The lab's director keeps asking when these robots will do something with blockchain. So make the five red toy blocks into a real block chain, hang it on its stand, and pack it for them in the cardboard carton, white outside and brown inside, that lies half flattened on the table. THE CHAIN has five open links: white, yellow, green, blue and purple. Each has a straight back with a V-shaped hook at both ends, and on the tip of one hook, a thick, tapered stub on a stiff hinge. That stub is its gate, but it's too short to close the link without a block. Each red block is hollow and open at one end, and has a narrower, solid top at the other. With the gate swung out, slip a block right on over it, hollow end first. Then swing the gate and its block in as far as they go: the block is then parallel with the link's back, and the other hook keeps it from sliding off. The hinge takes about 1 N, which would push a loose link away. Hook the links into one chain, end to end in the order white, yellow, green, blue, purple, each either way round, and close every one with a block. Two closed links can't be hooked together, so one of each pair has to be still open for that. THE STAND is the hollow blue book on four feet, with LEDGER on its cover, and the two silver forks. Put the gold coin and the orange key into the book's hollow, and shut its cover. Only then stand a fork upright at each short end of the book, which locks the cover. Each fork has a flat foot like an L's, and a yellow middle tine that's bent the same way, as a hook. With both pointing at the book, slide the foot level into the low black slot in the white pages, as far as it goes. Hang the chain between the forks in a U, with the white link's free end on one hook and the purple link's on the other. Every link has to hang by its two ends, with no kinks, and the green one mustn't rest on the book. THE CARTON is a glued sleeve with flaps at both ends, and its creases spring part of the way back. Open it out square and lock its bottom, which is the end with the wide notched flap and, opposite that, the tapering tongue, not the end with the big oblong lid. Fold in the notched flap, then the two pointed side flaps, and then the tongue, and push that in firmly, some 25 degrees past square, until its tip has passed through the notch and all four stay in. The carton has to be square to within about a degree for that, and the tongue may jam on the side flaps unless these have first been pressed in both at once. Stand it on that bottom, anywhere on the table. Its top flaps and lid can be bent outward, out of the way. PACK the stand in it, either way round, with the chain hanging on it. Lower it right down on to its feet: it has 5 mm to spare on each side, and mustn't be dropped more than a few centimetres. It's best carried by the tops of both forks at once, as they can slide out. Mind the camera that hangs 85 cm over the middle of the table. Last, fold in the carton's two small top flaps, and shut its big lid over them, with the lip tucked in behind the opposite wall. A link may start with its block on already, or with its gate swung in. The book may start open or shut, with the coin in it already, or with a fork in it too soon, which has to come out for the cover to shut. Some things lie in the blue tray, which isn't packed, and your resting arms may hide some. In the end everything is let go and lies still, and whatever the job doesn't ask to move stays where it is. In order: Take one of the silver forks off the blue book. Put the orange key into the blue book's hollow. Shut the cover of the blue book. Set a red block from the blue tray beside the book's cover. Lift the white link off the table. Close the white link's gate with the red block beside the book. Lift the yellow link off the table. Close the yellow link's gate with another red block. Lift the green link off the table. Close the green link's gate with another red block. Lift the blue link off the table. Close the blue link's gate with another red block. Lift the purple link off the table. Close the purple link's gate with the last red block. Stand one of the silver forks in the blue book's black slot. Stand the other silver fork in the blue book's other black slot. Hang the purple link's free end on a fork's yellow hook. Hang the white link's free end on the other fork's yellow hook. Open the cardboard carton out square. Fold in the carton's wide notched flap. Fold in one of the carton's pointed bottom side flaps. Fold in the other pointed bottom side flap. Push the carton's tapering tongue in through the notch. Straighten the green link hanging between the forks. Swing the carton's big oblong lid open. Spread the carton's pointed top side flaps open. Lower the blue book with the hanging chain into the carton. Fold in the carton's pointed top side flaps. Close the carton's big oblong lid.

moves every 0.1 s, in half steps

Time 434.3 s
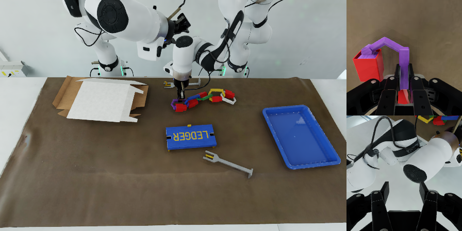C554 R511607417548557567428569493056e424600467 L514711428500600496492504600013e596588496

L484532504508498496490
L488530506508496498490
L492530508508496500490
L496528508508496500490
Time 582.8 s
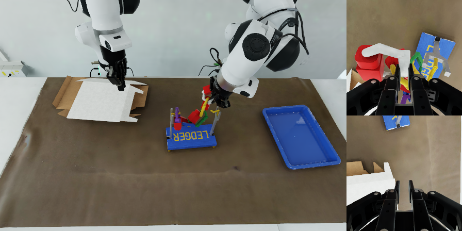C554 R454643385504598480482481404018e406583510 L543660386493596529531529410013e601598472

R442488482524524494500 L464504460488514476490
R442488480524524494500 L468506456488516474490
R442488480524526494500 L472506452488518474490
R454488482520522494500 L474508454490518476490
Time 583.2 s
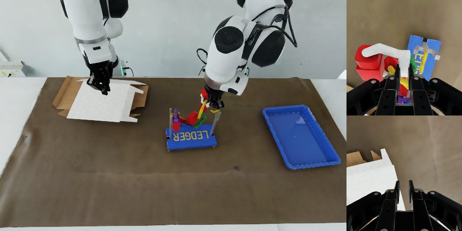C554 R440643381498600490468490406018e408584503 L541659381510597521527518405013e595602467

R462486484518520494500 L476510450490518476490
R470486488516518492500 L480512448490518478490
R478486492514514492500 L484512450490518480490
R496484498510508490500 L486516452490520480490
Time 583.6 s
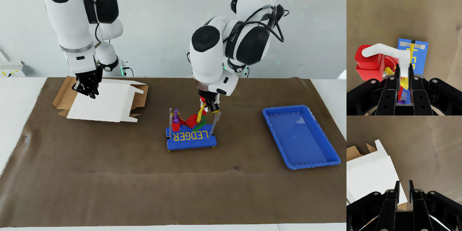C554 R431644377495600498459496409018e409585496 L539659376523596513522508403013e589607463

R514484504506504488500 L490518454492522482490
R526484510504500488500 L490518460494520484490
R528484514504498486500 L492522468496516490490
R528484516502498486500 L494526472498514492490
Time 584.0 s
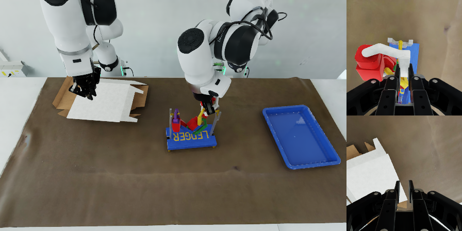C554 R430644376494600499457497410018e410585494 L538660372531595508517502401013e585610461

R528484516502498486500 L496528474500514494490
R528486516502498486500 L496524476500514496490
R528486516502498486500 L492526478500514496490
R528486516502498486500 L492530478498512498490
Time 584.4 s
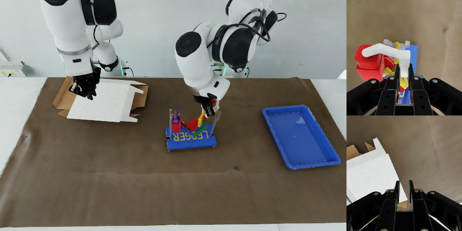C554 R430643376494600499457497410018e410585494 L539661371533594507515502401013e584611461

R528486516502498486500 L490528478498512498490
R528486516502498486500 L490526478498512498490
R522486514502498488500 L492524480498512498490
R514488512502498492500 L492522482498512498490
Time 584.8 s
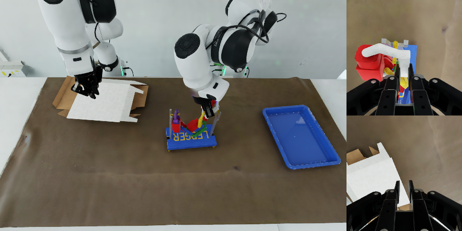C554 R433643377498600500457499410018e410585494 L539662371533594507515502401013e584611461

R506492510 L492522482498510498490
R504494508 L492522484498510498490
R504496508 L492522484500510498490
R504496508 L492522484500510498490
R504496508 L492522484500510500490
R504496508 L492520484500510500490
R504496508 L492520484500510500490
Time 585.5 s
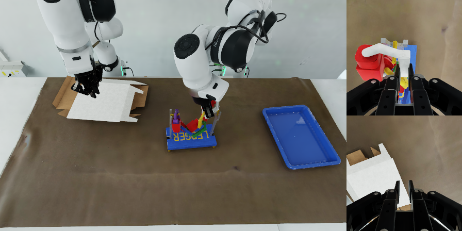C554 R433642377499600501457500410018e410585494 L539662370533594506515502401013e584611461

R502496506 L492520484500510500490
R502498506 L492520484500510500490
R500498506 L492520484500510500490
R500498506 L492518486498508500490
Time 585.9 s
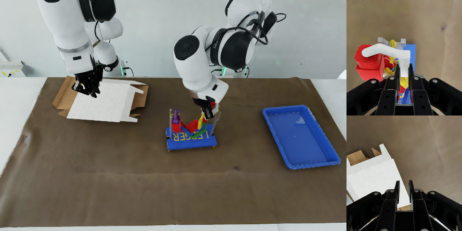C554 R434642378500600501457500410018e410585494 L538663369533594506512502401013e584612460

R498498504 L494512490498506498490
R498498504 L494506494
R498498504 L496502496
R500500504 L496500496
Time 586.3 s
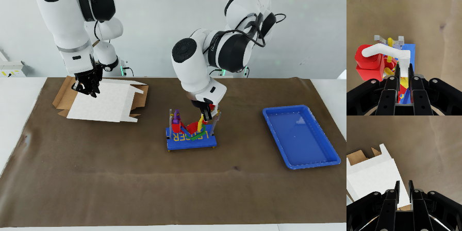C554 R433642378500600501457500410018e410585494 L538665369534594505511502401013e583612460

R500500504 L498500496
R500500504 L498500496
L498500496
L498500496
L498500496
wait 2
R500504502
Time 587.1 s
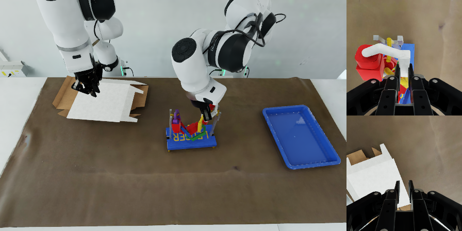C554 R434641378500600501458501409018e410585494 L538665368534594504510501401013e583612460

R500504502
R500504502
R500504502
R500504502
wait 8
R474510500502500492500 L500508500
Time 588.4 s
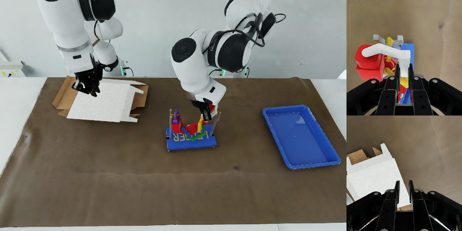C554 R433642378500600501458501409018e409585495 L538665368534594504510501401013e583612460

R448518502508502484500 L500518500
R420526506512502478500 L500522500
R406530506514504476500 L500524502
R408530510514504476500 L502520504
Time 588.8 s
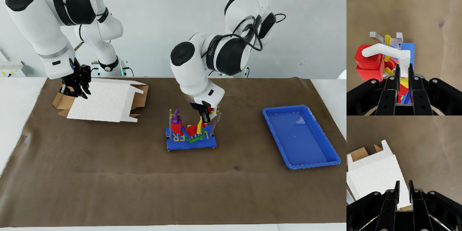C554 R422645379512599506457510410018e407585494 L537668368535594504509501400013e583612460

R414530512516502476500 L502516504
R418530510518502476500 L504512506
R418534506518502474500 L504510506
R438528498516502482500 L504508506
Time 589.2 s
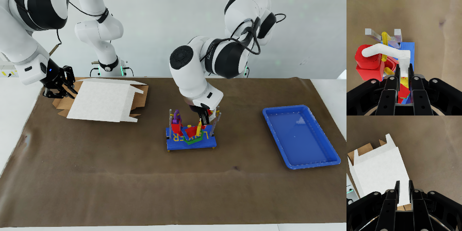C554 R409649382526596512458522412018e404585493 L537670368535594504508501400013e583612460

R436532494516502482500 L504506506
R434530492518500482500 L504506508
R422530490518500478500 L504508508
R432522486516500484500 L506506508
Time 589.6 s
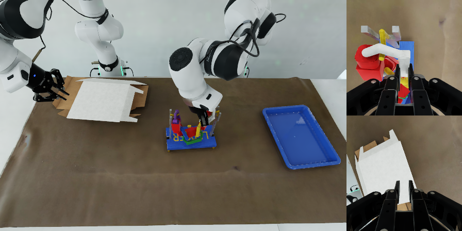C554 R399653384537591517460532414018e402587489 L537672367535594503508501400013e583613460

R428526484516500484500 L508506510
R428528486518500482500 L508506510502494502490
R420530488520500478500 L508508510502494502490
R432526484518498484500 L508504510500494502490
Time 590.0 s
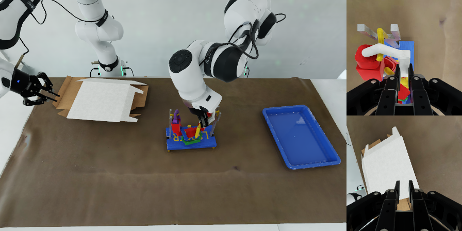C554 R389657386547585522463542417018e398590481 L537674367535594503507501400013e584613460

R430534486518498484500 L506506510500494502490
R432542490520498482500 L506508512500494502490
R428548494522498480500 L506510512502494502490
R426560500522498478500 L508510514502494502490
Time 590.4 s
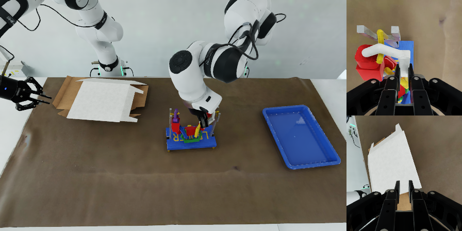C554 R379663387557577528468552421018e393596472 L537674367535594503507500400013e584612460

R430570504522498476500 L508510514502494502490
R436578508524498476500 L508510514502494502490
R456558502520498484500 L508510514502494502490
R464562504520496484500 L508508514502494502490
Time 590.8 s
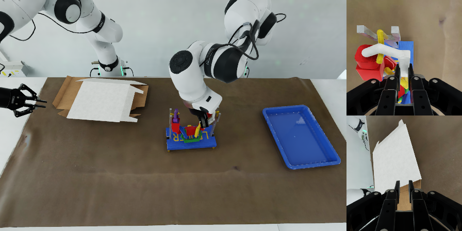C554 R370673390567566532474562426018e386603464 L537674367535594503507500400013e584612460

R468564506520496482500 L506508514502494502490
R466574512520496480500 L504508514502494502490
R472560506518496484500 L502508514502494502490
R478566506518496484500 L502508514502494502490
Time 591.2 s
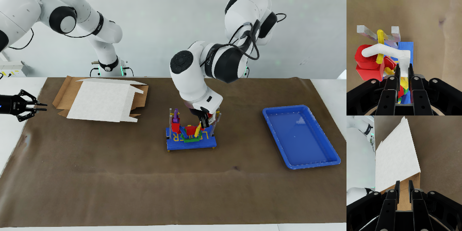C554 R366682393574557536480569431018e381610458 L537674367535594503508500400013e584612460

R486564504518494484500 L502508514502494502490
R492564504518494484500 L502508514502494502490
R494560502518494484500 L502508514502494502490
R496554500516494488500 L500508514502494502490
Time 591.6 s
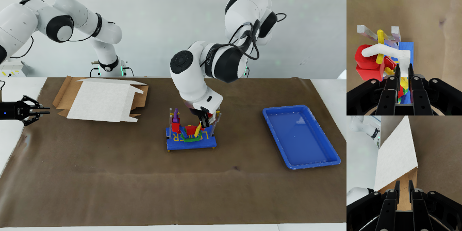C554 R365690396579548539487575435018e376617455 L538674367535594503508500400013e584612460

R498546498514494490500 L500508512
R500536496512494492500 L500508512
R502528496510494494500 L500508512
R502526496510494496500 L500508512
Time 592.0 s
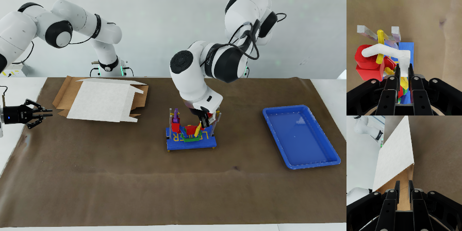C554 R365695396581543540490577437018e374621452 L538674367535594503508500400013e584612460

R502524496510494496500 L500508512
R502526496510494496500 L500508512
R500526496510494496500 L500508510
R500522496510494496500 L500508510
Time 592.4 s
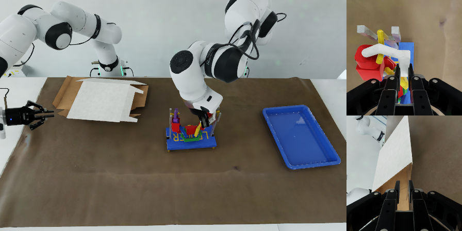C554 R366697397582540541492579439018e373623452 L538674367535594503508500400013e584612460

R498516494508494498500 L500508510
R498512494508494500500 L500508510
R498510494506494500500 L500508510
R498510494506494500500 L500508510
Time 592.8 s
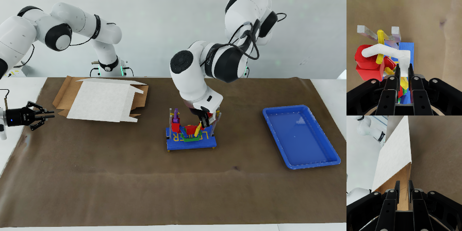C554 R366698396582539541493579439018e373624451 L538674367535594503509500400013e584612460

R498510494506494500500 L500508510
R498510494506494500500 L500508510
R498510494508494500500 L500508510
R498510496508494500500 L500508510
R498510496508494500500 L500508510
R498512494508494502500 L500508510
R498512494508494502500 L500508510
R498512494508494502500 L500508510
R498512494508494502500 L500508510
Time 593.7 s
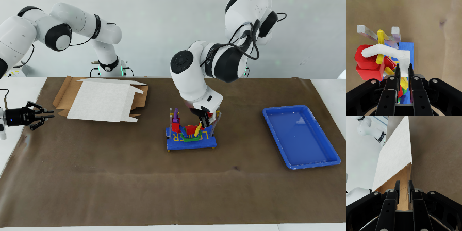C554 R366697396582539541493579439018e373624451 L538674367535594503509500400013e584611460

R498512496508494502500 L500508510
R498512494506496502500 L500508510
R498508494504496502500 L500508510
R498502494 L500508510
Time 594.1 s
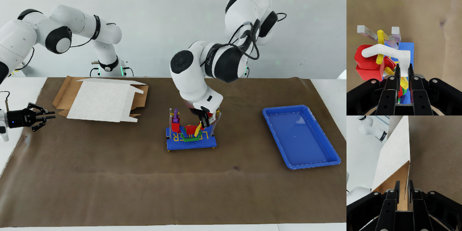C554 R366699397582537543495580440018e372626450 L538674367535594503509500400013e584611460

R498496492 L500508510
R496494492 L500508510
R496496492 L500508510
R496496494 L500508510
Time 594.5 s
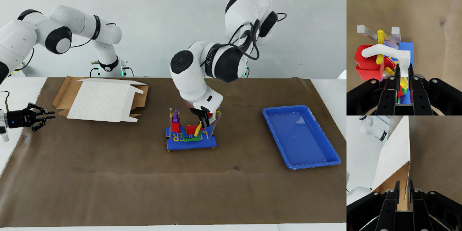C554 R366699397582537543495580440018e372627450 L538674367535594503509500400013e584611460

R498498494 L500508510
R498498494 L500508510
R498498494 L498508510
R498498494 L498508510
R498498494 L498508510
R498498494 L500508510
R498500496 L500508510
L498508510
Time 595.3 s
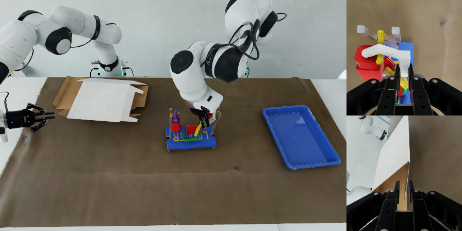C554 R366699396581538544495580440018e372627450 L538674367535594503509500400013e584611460

L498508510
L498506510
L498506510
L498506510
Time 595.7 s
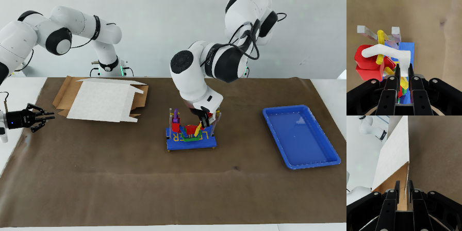C554 R366699396581538544495580441018e372628449 L538674367535594503509500400013e584611460

L498506510
L498506510
L498506510
L498506510
L498506510
L498506510
L498506510
L498506510
L498506510
L498506510
L498506510
L498506508
L498506508
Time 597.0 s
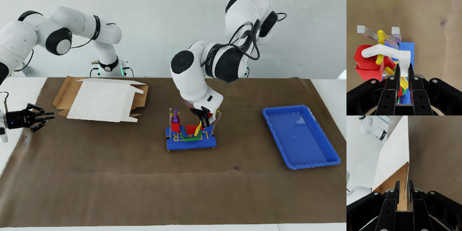C554 R366699396581538544495580441018e372628449 L538674367535594503509500400013e585611460

L498506508502498502514
L498506508502498502510
L498506508502498502510
L500504508
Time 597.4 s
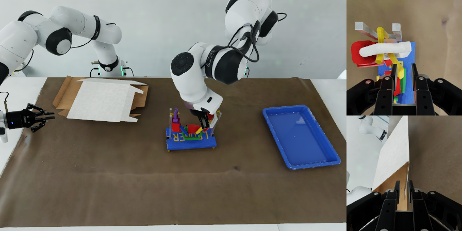C554 R366699396581538544495580441018e372628449 L538676368534594504510501400023e585611460

L500494506
L500488506
L500486504
L500486504
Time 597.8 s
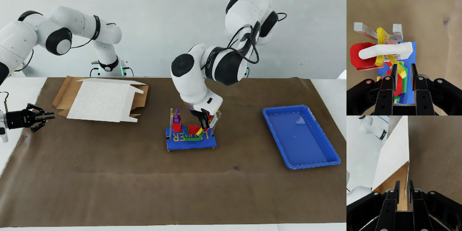C554 R365699396581538544495580441018e372628449 L538677368534594504510501400023e585611460

L500486504
L500486504
L498486504
L500488504
L500490504
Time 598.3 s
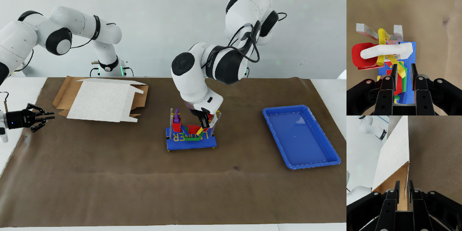C554 R366699396581538544495580441018e372628449 L538676368534594504510501401023e585611461

L500494504
L500496504
L496486504
L494478504
L488460502
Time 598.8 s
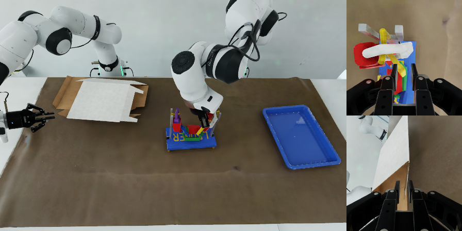C554 R366699396581538544495580441018e372628449 L537675368534594504510500400023e585611461

L484444500
L480416502
L474396500504504500500
L482390504506512502500
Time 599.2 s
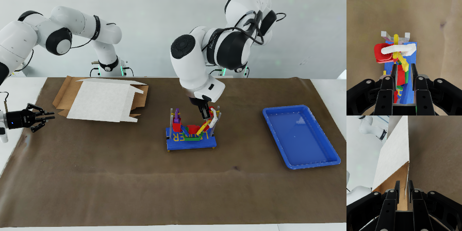C554 R366699396581538544495580441018e372628449 L536661370533594504511500401023e583611462

L492394504506520504500
L518414514508530506500
L542426528512540508500
L564432548514548510500
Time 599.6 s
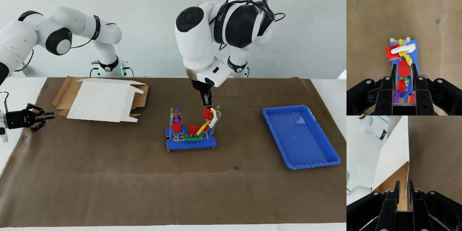C554 R365699396581538544495580441018e372628449 L537648373528596503497504400023e584609464

L582432566516552512500
L590440572512552510476
L592452576510550508476
L574472564506540506478
